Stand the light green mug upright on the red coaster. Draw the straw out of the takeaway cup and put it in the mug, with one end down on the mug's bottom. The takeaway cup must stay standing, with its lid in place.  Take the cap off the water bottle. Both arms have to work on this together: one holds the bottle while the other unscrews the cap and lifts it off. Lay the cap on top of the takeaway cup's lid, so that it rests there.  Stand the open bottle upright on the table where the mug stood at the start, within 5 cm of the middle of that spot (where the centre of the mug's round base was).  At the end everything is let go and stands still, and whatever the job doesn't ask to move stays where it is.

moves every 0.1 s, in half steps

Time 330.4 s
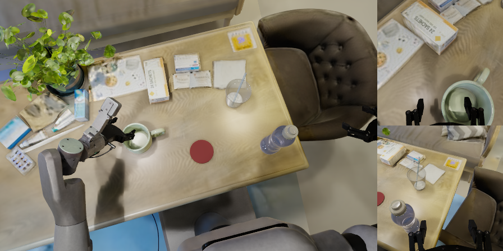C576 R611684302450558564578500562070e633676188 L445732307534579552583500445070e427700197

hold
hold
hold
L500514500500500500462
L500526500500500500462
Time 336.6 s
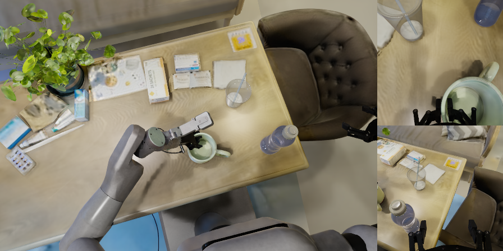C576 R611684302450558564578500562070e633676188 L509742300556579526542500409018e430696218

L503502499500500500517
hold
L501504498
L501504498
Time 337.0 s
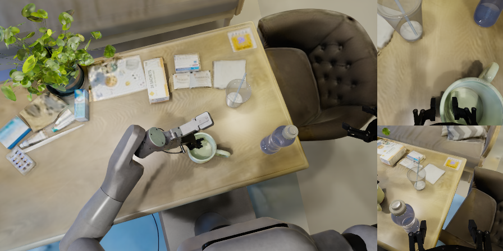C576 R611684302450558564578500562070e633676188 L509742300556579526542500409028e430697218

hold
L500490500500500500540
L500478500500500500540
L497468501500500500529
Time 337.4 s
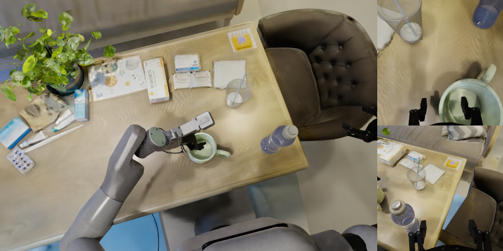C576 R611684302450558564578500562070e633676188 L509740300556579526542500409064e430696218

L497468501500500500510
L496468501
L497468501
L497468503
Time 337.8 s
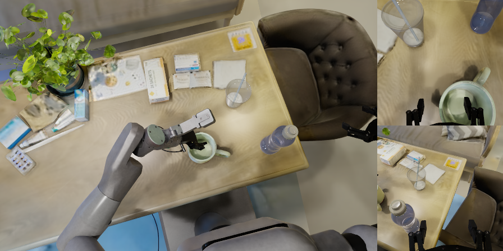C576 R611684302450558564578500562070e633676188 L509734300556579526542500409069e429695220

L497480501
L496492501
L496500499
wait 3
L505500506501500498500e502500501
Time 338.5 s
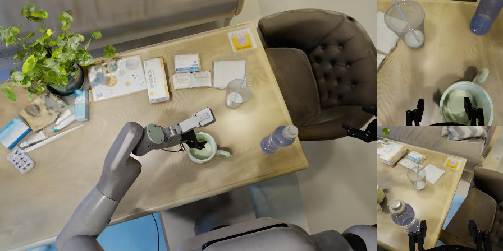C576 R611684302450558564578500562070e633676188 L509732300556579526542500409069e429694220

L526498523507502490500e511506506
L555494545515500480500e524514512
L580490559517496472500e534520517
L596484573520492464500e546522521
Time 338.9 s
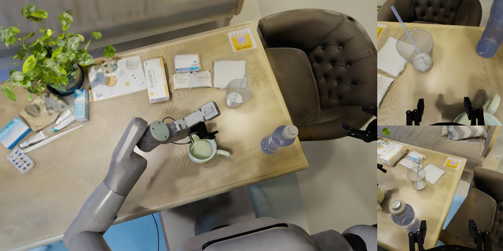C576 R611684302450558564578500562070e633676188 L521728311568565536544504410069e433696223

L599472584522484457500e552524521
L591466590519476454500e555524519
L573464588515470452500e555520518
L553466584510468455500e553518517
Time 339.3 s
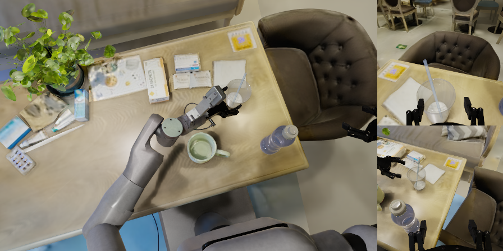C576 R611684302450558564578500562070e633676188 L537719330576533557560499420069e443700227

L532478571503468463500e546514513
L518486556501472471500e537510510
L511496531499484483500e523506505
L505504510500494494500e510504501
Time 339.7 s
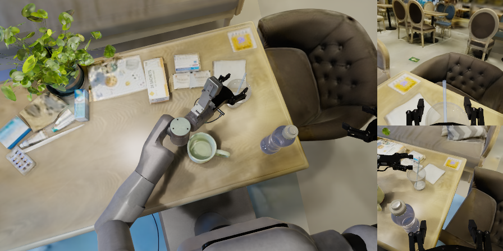C576 R611684302450558564578500562070e633676188 L540716340570519569571488431069e450702228

hold
L502504501
L502504501
hold
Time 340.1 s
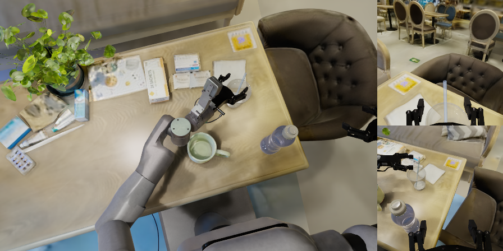C576 R611684302450558564578500562070e633676188 L541716340570519569571488431069e450702229

hold
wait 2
L508502507500500500462
L519504514500500500462
L524504518500500500473
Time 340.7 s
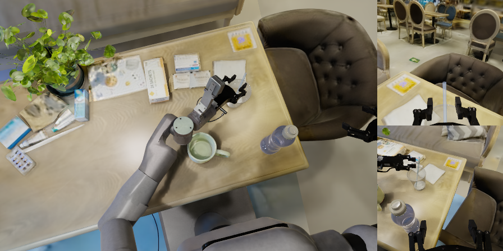C576 R611684302450558564578500562070e633676188 L543717342570519569572488431036e452702230

L523502520501500498492
L521504519
L519502514
L517500512
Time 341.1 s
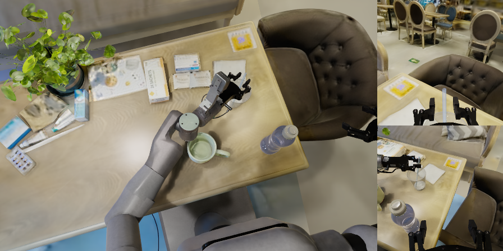C576 R611684302450558564578500562070e633676188 L547718345570518569572487432031e456702233

L510498507502500501468
L503498503502500501468e495492509
L499500502500500500481e492494506
L496502501
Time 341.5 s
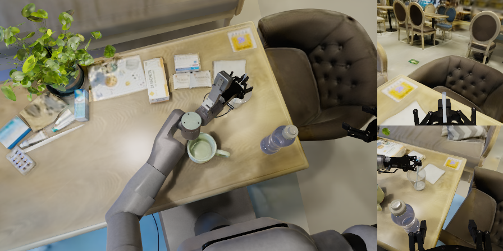C576 R611684302450558564578500562070e633676188 L548718345570518569572487431005e457701234

L496500501
hold
L499488504
L500476506
L501466509
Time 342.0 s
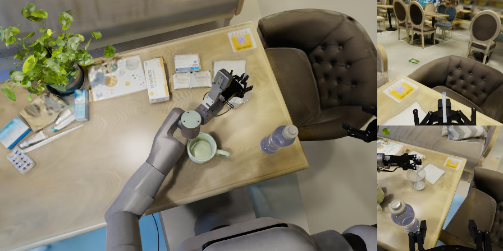C576 R611684302450558564578500562070e633676188 L548716346570518569572487431005e457700235

L503466509
L504466508
L506464508
L506464508e492482518
